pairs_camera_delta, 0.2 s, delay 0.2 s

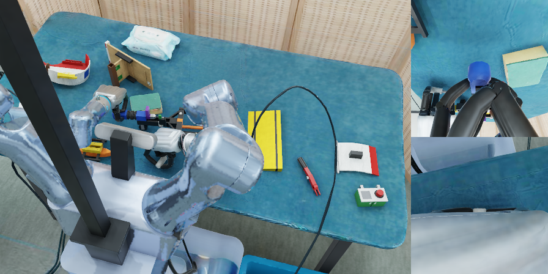R -139 85 1232, -28 85 45, -87 -42 24, 15, tips -5 100 108, -24 112 138, -25 80 84, -39 82 69, -57 80 62. L -257 -69 1281, 49 56 67, 10 -80 59, 23, tips 25 94 113, 55 113 139, 46 80 85, 53 84 62, 67 80 48. Camera 1058, 1 -59 -80

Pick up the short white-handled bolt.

R: position x=-1 y=+7 z=+9 rotation rx=+0.2 ry=-0.4 rz=-0.4 grip=-15 thumb thumb_x=+0 thumb_y=+0 thumb_z=+0 index index_x=+0 index_y=+0 index_z=+0 | L: position x=+0 y=+0 z=+0 rotation rx=+0.0 ry=+0.0 rz=+0.0 grip=-23 thumb thumb_x=+0 thumb_y=+0 thumb_z=+0 index index_x=+0 index_y=+0 index_z=+0
